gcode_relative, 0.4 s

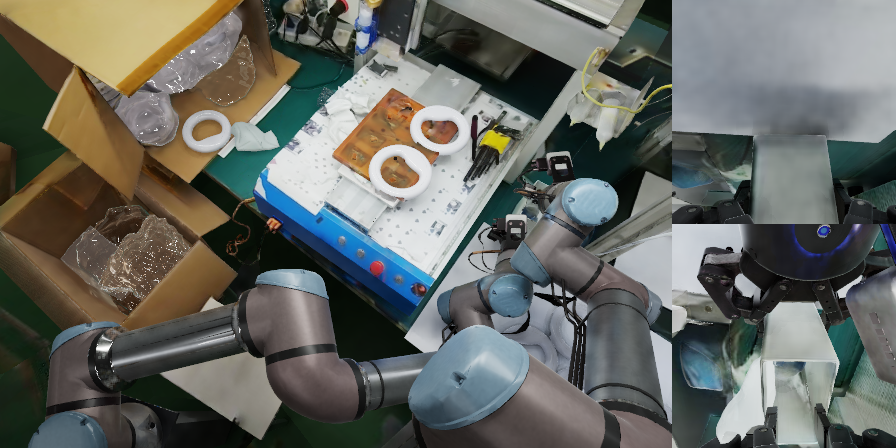R 738 -439 148, 50 -11 -86, 23 97 0, 32. L 705 -429 47, 80 -21 -56, 26 97 0, 64. Camera 186 -100 994, 39 11 -91, 28 -96 0

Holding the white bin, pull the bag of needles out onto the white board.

T1 G91 G1 X-13.4 Y3.7 Z55.0 A-1.6 B-6.6 C0.4 S0.0
T2 G91 G1 X0.0 Y0.0 Z0.0 A0.0 B0.0 C0.0 S23.7
